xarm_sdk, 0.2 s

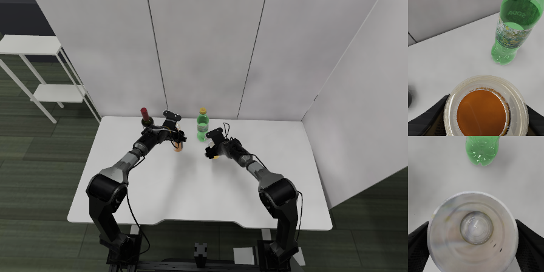R 426 -51 128, 46 28 -84, 52 -85 0, 73. L 456 128 198, 56 -23 -80, -39 -92 0, 53. Camera -112 -16 1055, 55 2 -84, 5 -100 1
right.set_servo_cartesian([425.8, -51.3, 128.3, 179.9, -32.4, 31.4])
right.set_gripper_position(623)
left.set_servo_cartesian([456.3, 128.1, 198.2, -179.8, -37.2, -22.9])
left.set_gripper_position(452)

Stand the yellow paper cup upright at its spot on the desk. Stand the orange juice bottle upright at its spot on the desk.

right.set_servo_cartesian([413.0, -28.6, 128.3, 179.6, -32.0, 34.5])
right.set_gripper_position(610)
left.set_servo_cartesian([492.6, 147.6, 195.4, -180.3, -37.2, -19.1])
left.set_gripper_position(361)
